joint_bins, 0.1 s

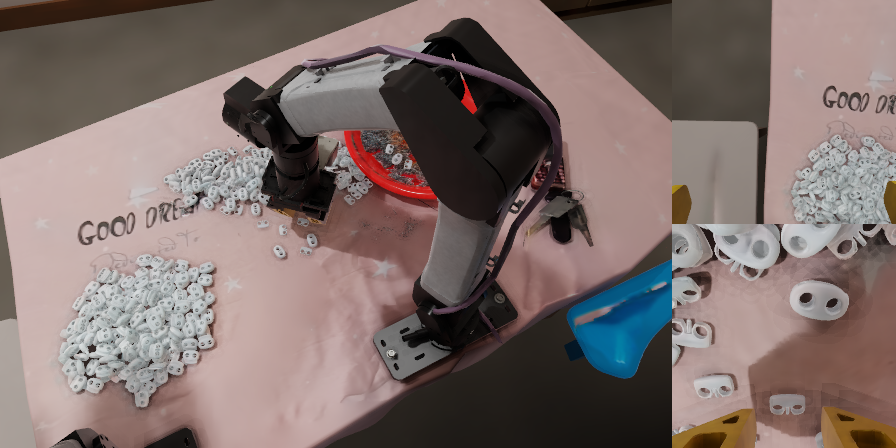R joints 23 95 54 -50 0 66, 243 -124 23, -1 0 -100, -68 -74 1, 29. L joints 12 78 99 -83 6 11, 281 272 305, 49 0 -87, 0 -100 1, 94. Camera -120 0 699, 42 -21 -88, -44 -90 0

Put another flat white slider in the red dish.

128 128 128 128 128 128 81 128 128 128 128 128 128 255
